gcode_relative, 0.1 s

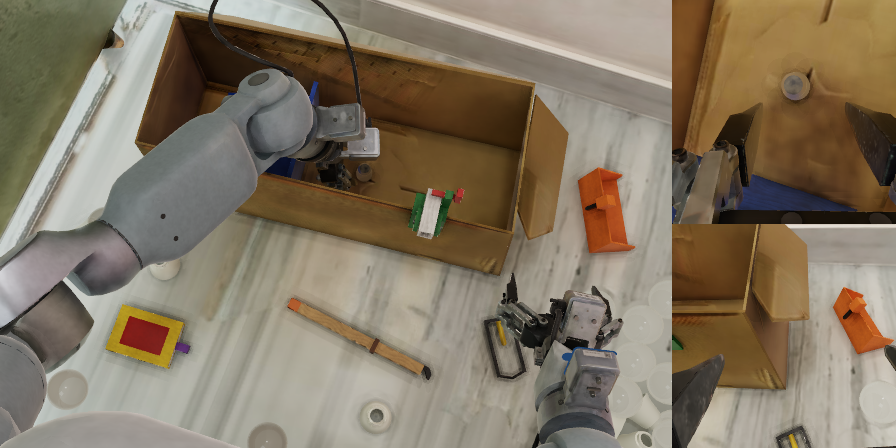R 414 -206 236, 80 13 -58, 14 -99 -2, 101. L 550 96 77, 24 -28 -93, -94 -32 -15, 54. Camera 110 -14 1211, 29 9 -95, 30 -95 0

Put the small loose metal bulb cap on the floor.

T2 G91 G1 X-0.2 Y-0.8 Z-1.2 A0.0 B0.0 C0.0 S53.6
